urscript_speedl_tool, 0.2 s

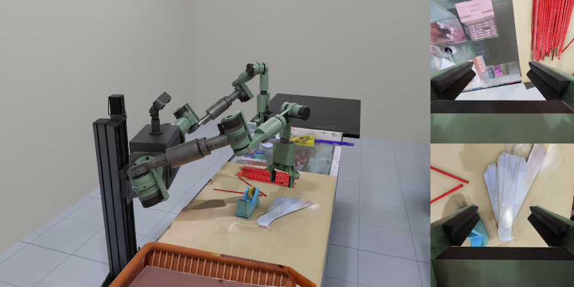R 285 722 1466, 0 100 -1, 78 -1 -63, 75. L 260 640 1998, 0 100 -1, -53 -1 -85, 75. Base. Head 0 41. Camera 835, 0 34 94, 100 0 0

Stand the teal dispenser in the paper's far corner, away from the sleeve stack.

speedl(in_tool([-0.150, -0.202, -0.043, 0.01, -0.03, -0.50]), a=5) # right
rq_move(0) # right
speedl(in_tool([0.000, 0.000, 0.000, 0.00, 0.00, 0.00]), a=5) # left
rq_move(0) # left
set_base([0.000, 0.000, 0.00])
set_head([0.00, 0.00])
